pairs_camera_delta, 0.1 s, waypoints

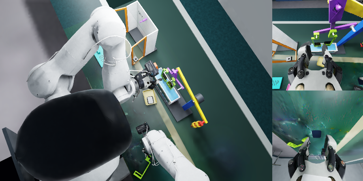R 98 310 1132, 5 32 95, 89 -44 11, 50. L 109 -74 1017, 78 -34 53, 49 85 -19, 34. Camera 1213, 0 -23 -97

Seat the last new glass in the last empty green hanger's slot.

R: position x=+0 y=+0 z=+0 rotation rx=+0.0 ry=+0.1 rz=-0.1 grip=-1 | L: position x=-1 y=+0 z=+1 rotation rx=-0.2 ry=-0.3 rz=-0.2 grip=+1
